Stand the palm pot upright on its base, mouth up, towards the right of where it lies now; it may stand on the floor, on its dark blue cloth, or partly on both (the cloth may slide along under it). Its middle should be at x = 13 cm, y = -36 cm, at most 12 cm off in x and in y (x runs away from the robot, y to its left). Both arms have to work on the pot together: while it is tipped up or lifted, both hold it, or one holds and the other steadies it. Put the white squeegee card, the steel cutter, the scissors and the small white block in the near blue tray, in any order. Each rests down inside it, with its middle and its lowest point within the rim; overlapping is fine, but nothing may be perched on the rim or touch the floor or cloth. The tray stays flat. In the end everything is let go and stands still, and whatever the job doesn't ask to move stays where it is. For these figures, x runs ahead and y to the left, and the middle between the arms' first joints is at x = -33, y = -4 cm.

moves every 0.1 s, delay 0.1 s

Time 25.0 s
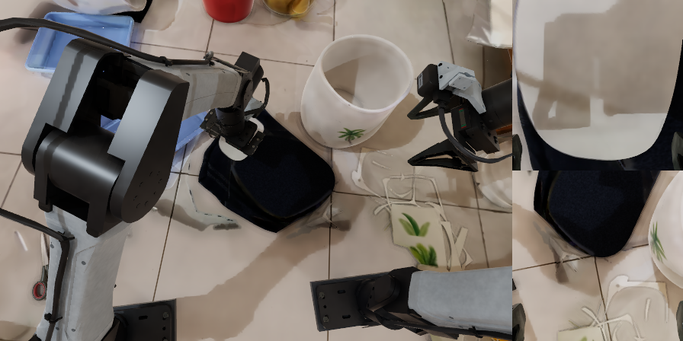C572 R572592295454589499528515595098 L493649315501600502586500450097

L494507489497500502500
L494507488497500502500
L494507488497500502500
L496505492
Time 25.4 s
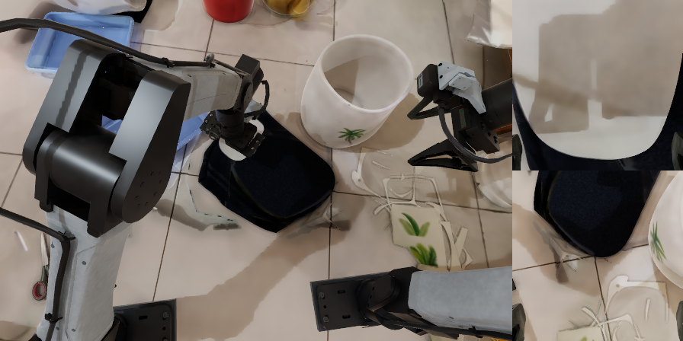C572 R572592295454589499528515595098 L492650313500600500586500449097

L498502496
hold
hold
hold
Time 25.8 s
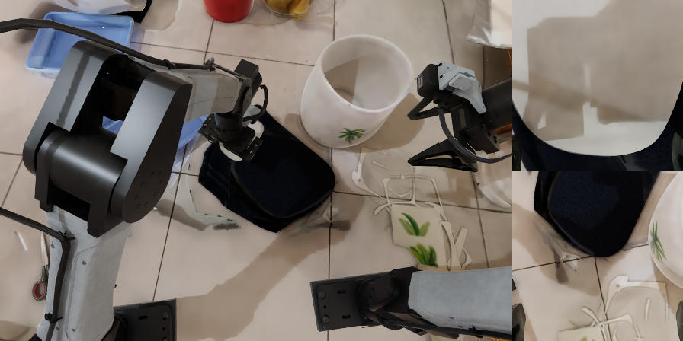C572 R572592295454589499528515595098 L491651312499600499586500450097

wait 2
L501501500
L500505500
L500509499
L499513498
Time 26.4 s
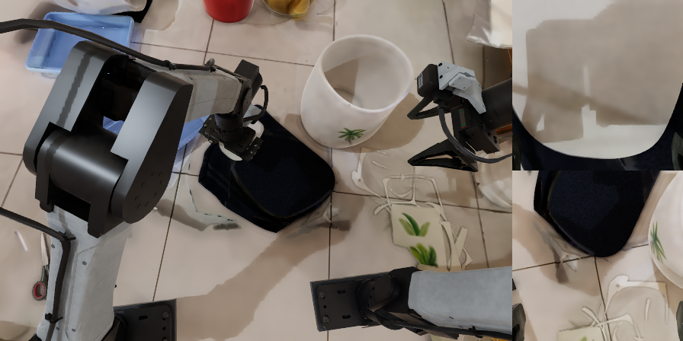C572 R572592295454589499528515595098 L492651313500600501586500449097

L498513497
L498512496
L499509497498500500460
L499508498498500500460
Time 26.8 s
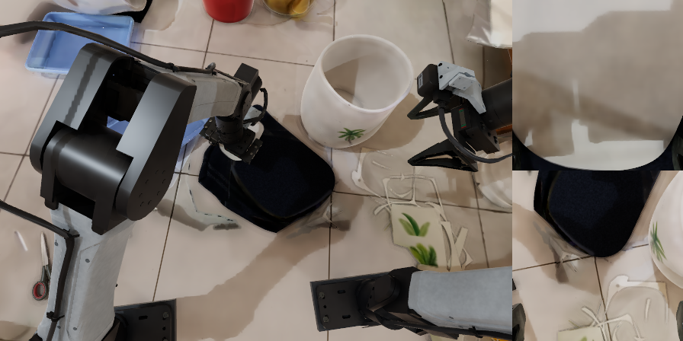C572 R572592295454589499528515595098 L492653313500600501586500449089

L498508497498500500460
L498508497498500500460
L498508497498500500460
L498508498
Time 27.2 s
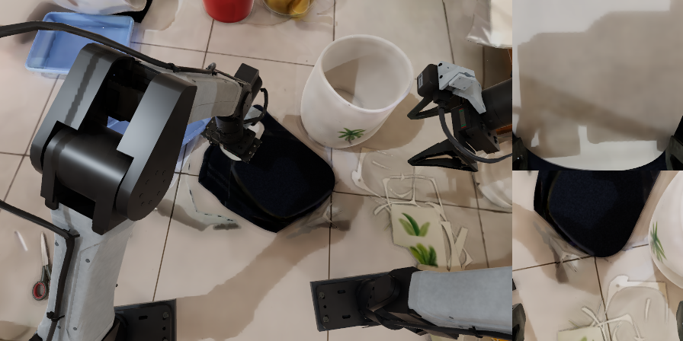C572 R572592295454589499528515595098 L492653313500600501586500449089

L498508498
L498507498
L498506498
L500500500500500500490
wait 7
L500489500
L500477500
L500463501
L501450504
L501439512505500497490
L500431521508500496490
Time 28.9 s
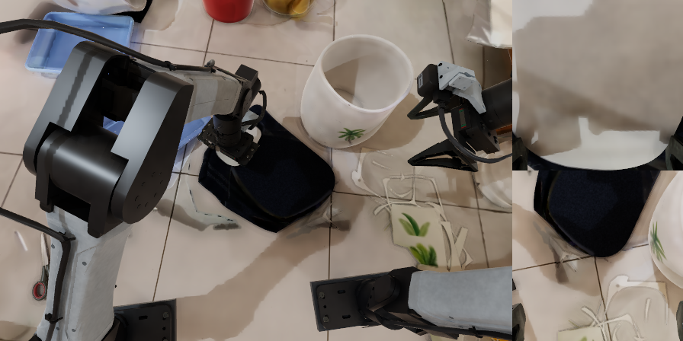C572 R572592295454589499528515595098 L489649307496600492586499449089

L493431525510500495490
L484436526510500495490
L471447525509500496490
L464456524508501496490
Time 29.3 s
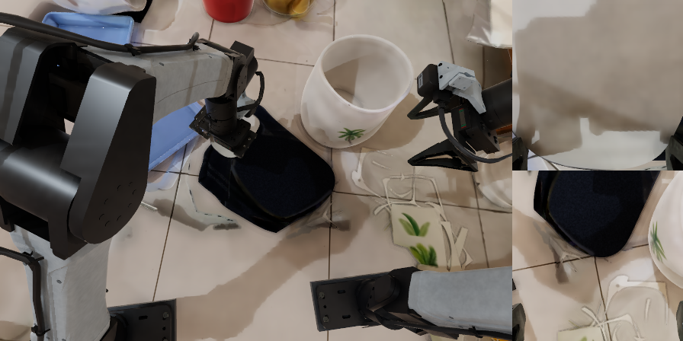C572 R572592295454589499528515595098 L485636310497600494587499450089

L460464521507502497490
L458470517506502498490
L457475513505503498490
L456477510504503498490
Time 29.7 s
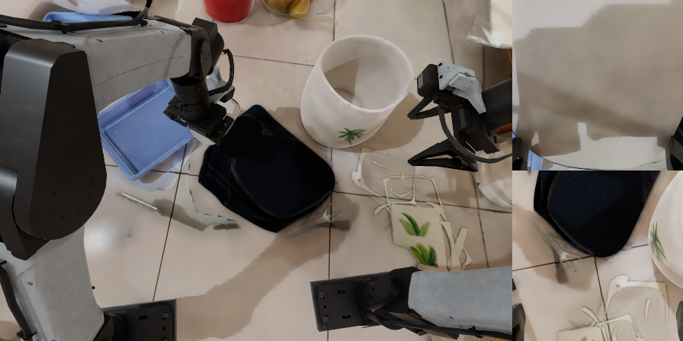C572 R572592295454589499528515595098 L472632314499600496587499451088

L455478510504503499490
L455477511504503499490
L455477511505503499490
L455477511505503499490
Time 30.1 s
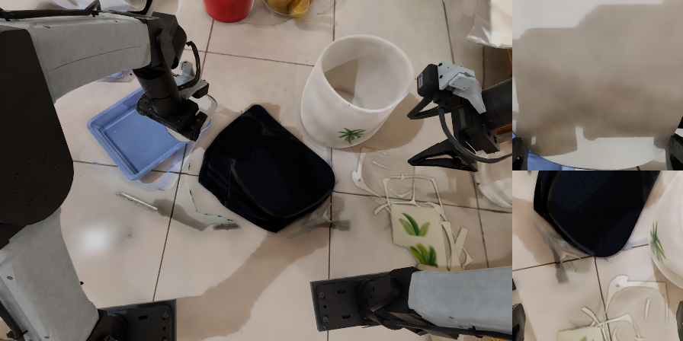C572 R572592295454589499528515595098 L458633316499600495587498452088

L455477512505503499490
L455477512505503499490
L455479515506503500490
L455481518506503500490
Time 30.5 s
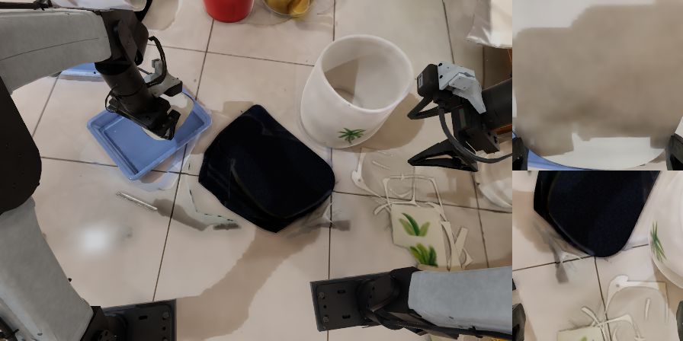C572 R572592295454589499528515595098 L442632317500600495588498452088

L458491518506504500490
L461504515505504500490
L471520509503503500490
L480527508502503500490
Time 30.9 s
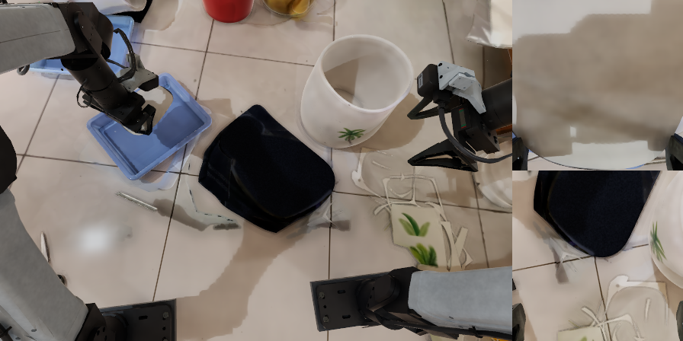C572 R572592295454589499528515595098 L432635320500600498587499451088

L489528505
L493527501
L494517498
L494514497
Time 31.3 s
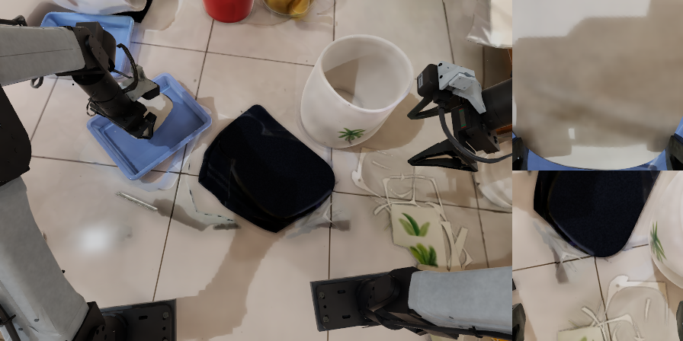C572 R572592295454589499528515595098 L431645321500600498586499449088

L494512500
L494512500
L494511498
L494508498
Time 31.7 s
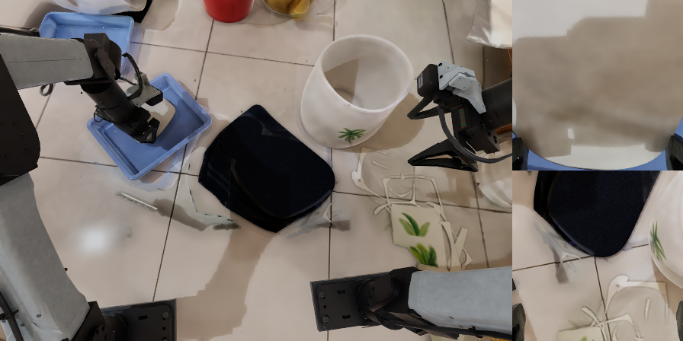C572 R572592295454589499528515595098 L431650321500600498586499449088

L493506499
L494505500
L494503499
L494503499
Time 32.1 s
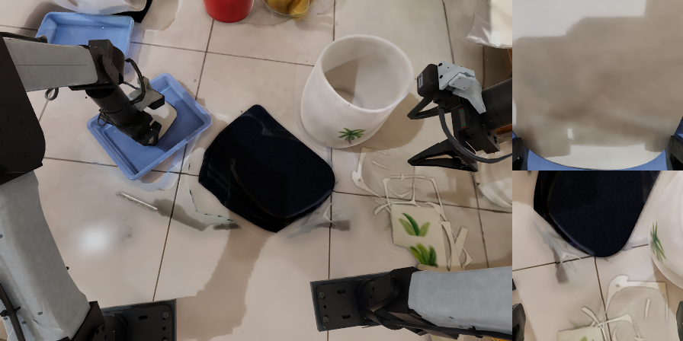C572 R572592295454589499528515595098 L431653321500600498586499449088

L493504500
L494503500
L494501499
L494499500
